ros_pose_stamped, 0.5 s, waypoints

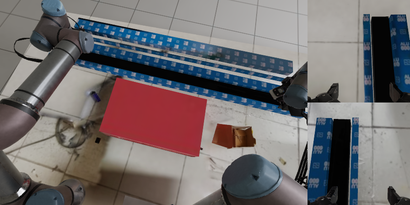R 724 -561 177, 0 -22 -98, -100 -3 1, 88. L 693 554 177, -1 23 -97, 100 2 -1, 88. Camera 277 -36 938, 32 9 -94, 28 -96 0
right_pose: {position: {x: 0.7239, y: -0.5611, z: 0.1775}, orientation: {x: 0.712, y: -0.693, z: 0.077, w: 0.080}}
right_gripper: {position: 0.0876}
left_pose: {position: {x: 0.6927, y: 0.5544, z: 0.1774}, orientation: {x: -0.695, y: -0.710, z: -0.078, w: 0.084}}
left_gripper: {position: 0.0876}

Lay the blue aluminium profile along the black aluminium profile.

right_pose: {position: {x: 0.7190, y: -0.5633, z: 0.1927}, orientation: {x: 0.711, y: -0.694, z: 0.078, w: 0.080}}
left_pose: {position: {x: 0.6893, y: 0.5553, z: 0.1928}, orientation: {x: -0.695, y: -0.710, z: -0.079, w: 0.083}}
